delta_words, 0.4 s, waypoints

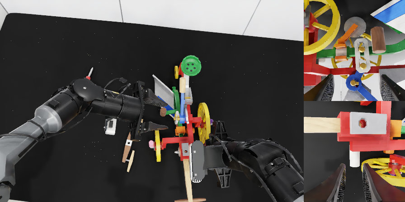R 132 694 135, -28 93 24, -5 -27 96, 19. L 23 679 222, 81 58 -1, 4 -4 100, 53. Camera 800, 0 93 36, 100 0 0

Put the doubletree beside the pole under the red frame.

R right 10 up 4 near 2 tipaway 0 close 1 L left 20 up 41 near 25 tipaway 17 cw 17 tipleft 14 open 1
